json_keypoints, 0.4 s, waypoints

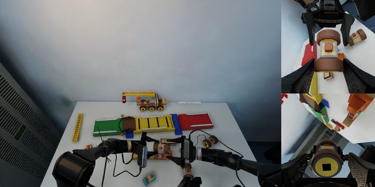R 189 -49 165, 28 92 -27, -79 6 -60, 73. L 202 14 160, 14 -94 -32, -81 9 -59, 51. Camera -112 80 872, 70 2 -72, 1 -100 -1
{"right": {"points": [155.0, -159.3, 197.9, 225.6, -51.7, 193.5, 151.4, -45.9, 137.0]}, "left": {"points": [185.2, 126.5, 199.2, 172.9, 17.3, 139.4, 230.2, 11.2, 181.1]}}

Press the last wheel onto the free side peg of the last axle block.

{"right": {"points": [152.6, -186.0, 219.7, 224.4, -79.1, 220.1, 151.8, -71.1, 161.5]}, "left": {"points": [186.6, 129.3, 198.3, 192.3, 18.8, 149.3, 217.1, 16.4, 167.2]}}
